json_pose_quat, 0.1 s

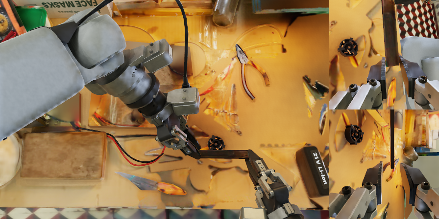R 432 -132 113, 83 31 -47, 49 -1 87, 25. L 446 -28 118, -43 -51 -75, -87 0 50, 17. Camera 320 -16 845, 28 6 -96, 1 -100 -6
{"right": {"position": [0.432, -0.132, 0.113], "rotation": [0.256, 0.550, 0.657, 0.448], "gripper": 0.025}, "left": {"position": [0.446, -0.028, 0.118], "rotation": [0.354, 0.707, -0.612, 0.003], "gripper": 0.017}}

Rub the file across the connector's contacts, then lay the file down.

{"right": {"position": [0.438, -0.129, 0.111], "rotation": [0.254, 0.550, 0.657, 0.449], "gripper": 0.021}, "left": {"rotation": [0.354, 0.707, -0.612, 0.004], "gripper": 0.000}}
